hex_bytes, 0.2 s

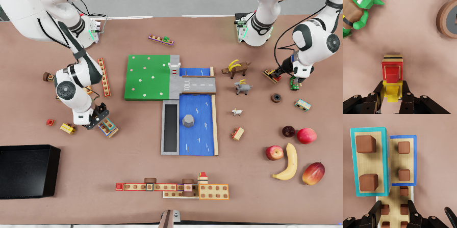R -394 1016 333, 0 100 0, -70 0 -71, 46. L 553 1011 591, -18 96 19, -74 0 -67, 31. Camera 1047, -2 94 33, 100 2 0

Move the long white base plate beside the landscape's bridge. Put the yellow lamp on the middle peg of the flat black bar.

800800800800800800EFE7F77F082380E7F27FCFFF
